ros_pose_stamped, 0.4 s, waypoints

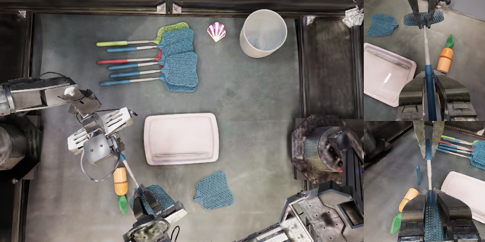R -105 66 149, 75 45 -48, 52 -85 1, 8. L -16 118 148, -61 -32 -72, -47 88 0, 11. Camera 0 -9 854, 10 -4 -99, 1 -100 4
right_pose: {position: {x: -0.1053, y: 0.0656, z: 0.1490}, orientation: {x: -0.827, y: -0.234, z: -0.493, w: 0.134}}
right_gripper: {position: 0.0082}
left_pose: {position: {x: -0.0158, y: 0.1179, z: 0.1485}, orientation: {x: 0.224, y: -0.901, z: 0.089, w: 0.360}}
left_gripper: {position: 0.0110}

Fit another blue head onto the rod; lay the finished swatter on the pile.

right_pose: {position: {x: -0.1044, y: 0.0670, z: 0.1542}, orientation: {x: -0.830, y: -0.227, z: -0.491, w: 0.140}}
right_gripper: {position: 0.0000}
left_pose: {position: {x: -0.0157, y: 0.1184, z: 0.1493}, orientation: {x: 0.223, y: -0.901, z: 0.090, w: 0.361}}
left_gripper: {position: 0.0000}
